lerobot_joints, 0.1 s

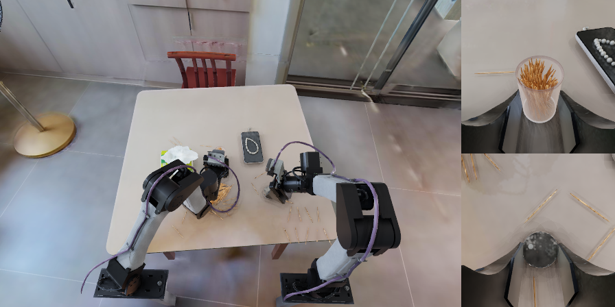R joints 2 98 43 -9 -48 -55, 315 -158 27, 26 76 -59, 94 -34 -2, 40. L joints -38 138 52 87 -29 1, 459 32 27, 99 -15 1, -15 -99 -1, 41. Camera -101 -18 869, 57 1 -82, 2 -100 1
{"right_j1.pos": 2.3, "right_j2.pos": 97.6, "right_j3.pos": 43.1, "right_j4.pos": -9.4, "right_j5.pos": -48.4, "right_j6.pos": -55.2, "right_grip.pos": 46, "left_j1.pos": -37.7, "left_j2.pos": 138.5, "left_j3.pos": 52.1, "left_j4.pos": 87.3, "left_j5.pos": -29.2, "left_j6.pos": 1.2, "left_grip.pos": 48}

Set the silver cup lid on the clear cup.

{"right_j1.pos": 2.2, "right_j2.pos": 96.8, "right_j3.pos": 44.1, "right_j4.pos": -11.2, "right_j5.pos": -48.4, "right_j6.pos": -55.2, "right_grip.pos": 34, "left_j1.pos": -37.7, "left_j2.pos": 138.5, "left_j3.pos": 52.1, "left_j4.pos": 87.3, "left_j5.pos": -29.2, "left_j6.pos": 1.2, "left_grip.pos": 38}
